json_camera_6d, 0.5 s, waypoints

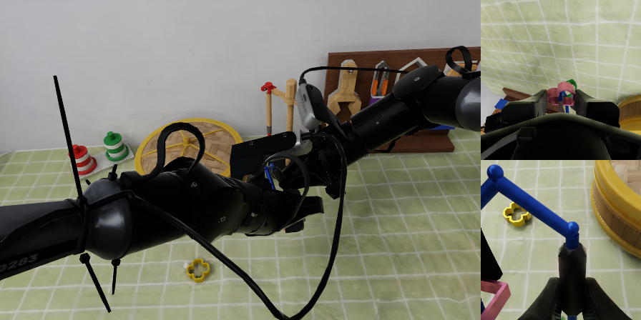R 74 31 543, -73 51 45, -2 -67 74, 12. L 68 80 501, 49 20 85, -87 19 46, 34. Camera 539, -7 -71 -70
{"right": {"position": [0.074, 0.031, 0.543], "rotation": [-0.680, -0.531, -0.506, -0.023, -0.674, 0.738], "gripper": 0.012}, "left": {"position": [0.068, 0.080, 0.501], "rotation": [0.067, 0.961, -0.267, -0.868, 0.189, 0.460], "gripper": 0.034}}

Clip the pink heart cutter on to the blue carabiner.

{"right": {"position": [0.074, 0.031, 0.543], "rotation": [-0.680, -0.526, -0.511, -0.028, -0.677, 0.736], "gripper": 0.000}, "left": {"position": [0.072, 0.083, 0.504], "rotation": [0.070, 0.965, -0.254, -0.858, 0.187, 0.478], "gripper": 0.023}}
